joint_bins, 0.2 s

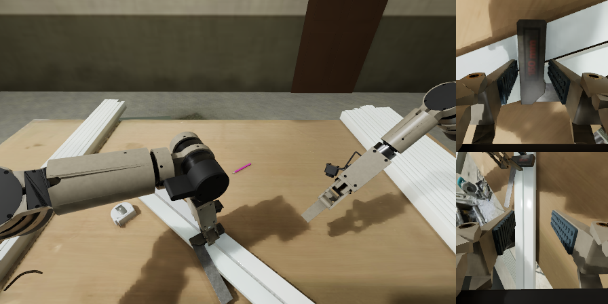R joints 25 64 137 67 -19 60 -36, 457 -189 176, -16 59 -79, 65 -54 -53, 44. L joints -29 116 29 -44 -127 75 -3, 485 53 36, 4 -6 -100, -86 -52 0, 37. Base. Camera 169 -2 586, 77 0 -63, 0 -100 0

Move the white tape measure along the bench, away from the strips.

128 128 128 128 128 128 128 144 128 128 128 130 128 128 128 148 128 128 128
